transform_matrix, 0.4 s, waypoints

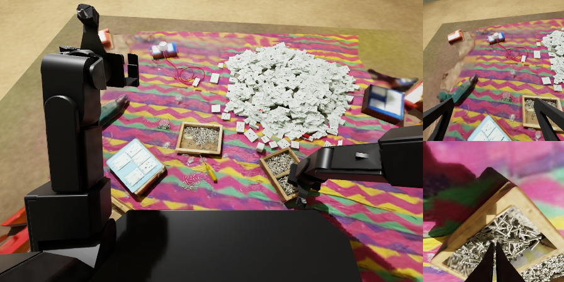R 428 -288 51, 0 0 -100, 38 93 0, 3. L 604 266 446, 83 9 -55, 1 -99 -15, 99. Base. Camera 219 24 751, 49 1 -87, 0 -100 -1
right matrix: -0.927 0.376 -0.001 0.428 0.376 0.927 -0.003 -0.288 0.000 -0.003 -1.000 0.051; gripper: 0.003
left matrix: 0.555 0.013 0.832 0.604 -0.115 -0.989 0.092 0.266 0.824 -0.147 -0.547 0.446; gripper: 0.099
base: 0.000 0.000 0.000

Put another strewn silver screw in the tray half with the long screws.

right matrix: -0.932 0.363 -0.003 0.424 0.363 0.932 -0.003 -0.287 0.002 -0.004 -1.000 0.048; gripper: 0.000
left matrix: 0.555 0.013 0.831 0.604 -0.115 -0.989 0.092 0.266 0.824 -0.147 -0.548 0.445
